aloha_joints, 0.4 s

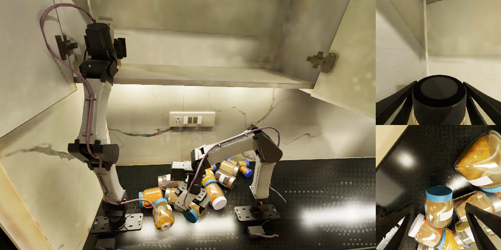R joints 86 98 70 -60 -4 -55, 11 2 115, -6 5 -100, 63 78 0, 90. L joints -6 85 141 -39 -19 7, 307 336 722, 93 24 28, 25 -97 -1, 80. Camera -455 107 758, 87 -13 -47, -11 -99 6
[-0.097, 1.479, 2.459, -0.683, -0.337, 0.118, 0.89, 1.497, 1.704, 1.230, -1.048, -0.068, -0.968, 1.00]

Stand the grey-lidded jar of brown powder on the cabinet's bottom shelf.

[-0.092, 1.458, 2.446, -0.708, -0.331, 0.107, 0.44, 1.496, 1.704, 1.240, -1.070, -0.072, -0.972, 1.00]
